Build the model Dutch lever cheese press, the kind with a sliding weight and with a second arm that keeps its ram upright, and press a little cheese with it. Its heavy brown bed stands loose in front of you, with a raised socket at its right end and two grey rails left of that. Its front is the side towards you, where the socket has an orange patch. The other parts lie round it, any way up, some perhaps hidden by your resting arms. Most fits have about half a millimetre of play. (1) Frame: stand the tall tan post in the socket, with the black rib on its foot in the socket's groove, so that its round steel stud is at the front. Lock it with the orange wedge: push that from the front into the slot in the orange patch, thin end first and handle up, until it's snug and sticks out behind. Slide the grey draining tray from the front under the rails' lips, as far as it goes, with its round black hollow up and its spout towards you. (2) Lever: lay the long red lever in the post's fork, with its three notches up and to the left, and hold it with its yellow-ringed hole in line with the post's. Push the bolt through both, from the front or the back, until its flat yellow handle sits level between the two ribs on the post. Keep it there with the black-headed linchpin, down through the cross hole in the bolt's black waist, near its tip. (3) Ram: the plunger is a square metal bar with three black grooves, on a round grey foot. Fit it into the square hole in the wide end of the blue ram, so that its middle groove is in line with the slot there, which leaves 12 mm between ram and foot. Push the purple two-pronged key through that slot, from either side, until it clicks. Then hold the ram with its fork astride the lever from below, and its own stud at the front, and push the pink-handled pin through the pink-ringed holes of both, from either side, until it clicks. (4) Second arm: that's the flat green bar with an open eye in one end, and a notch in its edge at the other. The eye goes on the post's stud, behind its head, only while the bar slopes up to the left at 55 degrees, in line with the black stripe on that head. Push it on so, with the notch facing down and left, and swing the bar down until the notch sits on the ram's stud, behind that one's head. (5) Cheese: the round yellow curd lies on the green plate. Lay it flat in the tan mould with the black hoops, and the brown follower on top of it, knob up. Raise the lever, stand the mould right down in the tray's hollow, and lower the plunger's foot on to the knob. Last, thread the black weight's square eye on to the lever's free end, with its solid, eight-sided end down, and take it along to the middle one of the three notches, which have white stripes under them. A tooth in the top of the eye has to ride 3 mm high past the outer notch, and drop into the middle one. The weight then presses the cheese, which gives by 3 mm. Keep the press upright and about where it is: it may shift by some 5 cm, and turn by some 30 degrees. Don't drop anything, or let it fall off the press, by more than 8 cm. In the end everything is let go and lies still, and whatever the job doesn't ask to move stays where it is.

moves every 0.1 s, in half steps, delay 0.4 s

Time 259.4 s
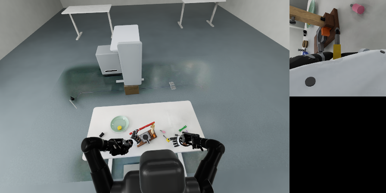C549 R549788363417542537550585516011e604693317 L476741370531501595499600500019e424659310

hold
hold
hold
hold
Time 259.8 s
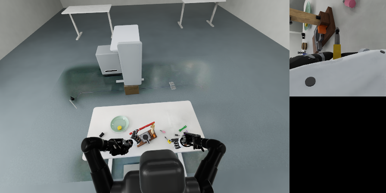C549 R552788360419544539551586509011e605691317 L476741370531501595499600500019e424659310

R492492501500502504494e498496502
R466468501499504516494e500486500
R436436501498506530494e502476496
R419410504499510540494e502468494
R415390508501514546494e503462492
R421384508501514546494e505462490
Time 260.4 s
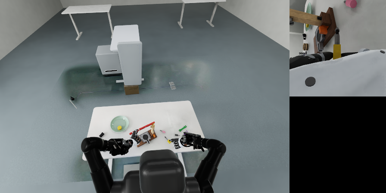C549 R551788360419543539550586509011e605691317 L476741370531501595499600500019e424659310

R433388507501512542494e505466488
R451410506500510532494e503472490
R471444506501508520494e500482494
R490476503501502508494e500492498
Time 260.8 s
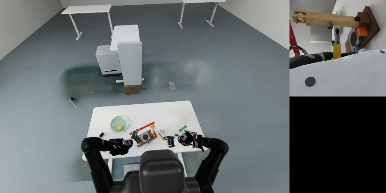C549 R533768361413516547520598503011e605684315 L476741370531501595499600500019e424659310

R500496500
hold
hold
hold
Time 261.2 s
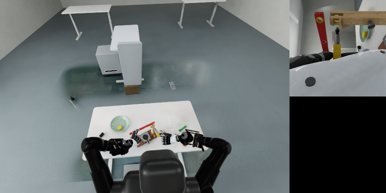C549 R524752362415498552500600503011e606680314 L476741370531501595499600500019e424659310

L502508500498498500490
L502516500
L502518500498498500490
L502512498
L500510498
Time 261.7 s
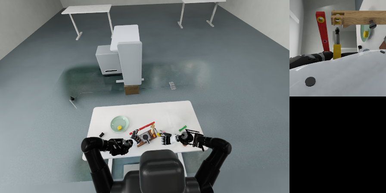C549 R524752362415498552499600503011e606679314 L476741370531501595499600500019e424659311

L500510500
L500510500
L500510500
L500510500e514500505
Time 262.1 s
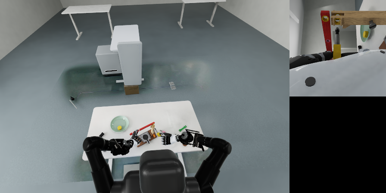C549 R524752362415498552499600503011e606679314 L476743370530502596499600499019e425661312

L498510498e514498505
L502508498
L502508500
L500510500
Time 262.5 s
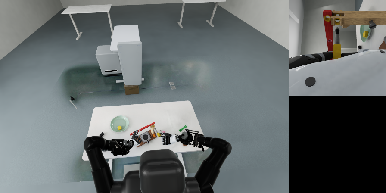C549 R524752362415498552499600503011e606679314 L477745370529502596499600499019e425662313

L500512500
L500512500
L498510498
L498510498
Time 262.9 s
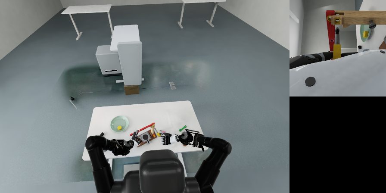C549 R524752362415498552499600503011e606679314 L477747370530502596499600499019e427662314

L500510498
L500508500
L498508500
L498508500e512498503
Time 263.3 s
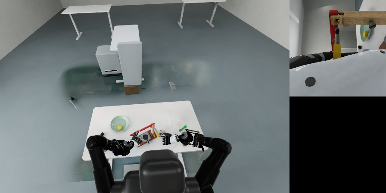C549 R524752362415498552499600503011e606679314 L477748370530502596499600499019e428663314

L500508498e514498503
L504504500
hold
hold
